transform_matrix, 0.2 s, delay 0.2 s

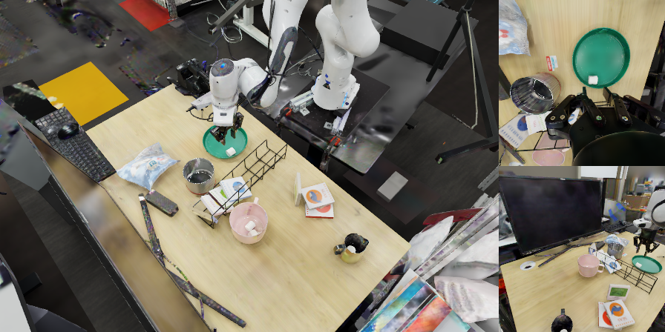R 478 -152 110, -2 -2 -100, -99 14 2, 45. Camera 1074 466 1150, -44 -37 -82, -65 76 0
matrix: -0.141 -0.990 -0.019 0.478 -0.990 0.142 -0.019 -0.152 0.022 0.016 -1.000 0.110; gripper: 0.045

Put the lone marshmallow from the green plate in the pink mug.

matrix: -0.150 -0.989 -0.002 0.470 -0.989 0.150 -0.002 -0.156 0.002 0.002 -1.000 0.085; gripper: 0.044
